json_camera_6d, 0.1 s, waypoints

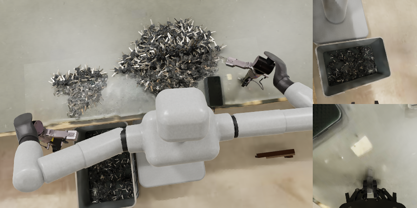R 474 -126 1386, 0 17 99, 48 -87 15, 11. L -455 210 1270, 24 45 86, -5 89 -45, 41. Camera 1350, 0 -18 -98
{"right": {"position": [0.474, -0.126, 1.386], "rotation": [-0.879, -0.469, 0.081, 0.476, -0.866, 0.151], "gripper": 0.011}, "left": {"position": [-0.455, 0.210, 1.270], "rotation": [0.969, -0.063, -0.239, -0.053, 0.890, -0.452], "gripper": 0.041}}

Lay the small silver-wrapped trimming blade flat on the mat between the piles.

{"right": {"position": [0.474, -0.127, 1.384], "rotation": [-0.879, -0.469, 0.082, 0.476, -0.866, 0.152], "gripper": 0.000}, "left": {"position": [-0.454, 0.211, 1.270], "rotation": [0.970, -0.064, -0.236, -0.051, 0.891, -0.451], "gripper": 0.041}}
